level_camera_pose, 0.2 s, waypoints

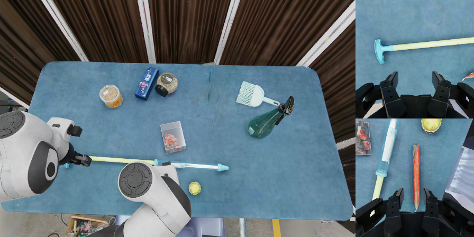R -79 745 34, 0 100 1, 24 1 -97, 36. L -342 712 112, 0 100 -7, 99 -1 -17, 60. Camera 865, 1 93 36, 100 -1 0
R480686258500600501524501403036 L415678278500600493599499483060

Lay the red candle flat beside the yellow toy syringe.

R481686257500600500525500403036 L415678278499600493599499483060
